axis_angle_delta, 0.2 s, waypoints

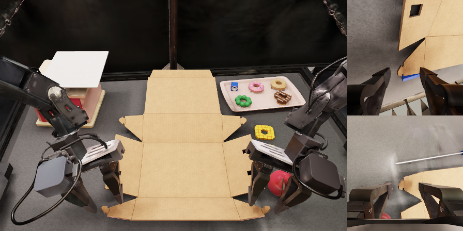R -57 -137 46, -39 40 -83, 24 92 33, 46. L -31 159 47, -45 -33 -83, 9 -94 33, 46. Camera -314 55 530, 73 -6 -69, -8 -100 0

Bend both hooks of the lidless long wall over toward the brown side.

right position: 0.1 0.0 -0.1; rotation: -0.98 0.08 0.17 0.7; gripper: 4.6
left position: 0.0 0.0 0.0; rotation: -0.14 0.60 0.79 0.3; gripper: 4.6
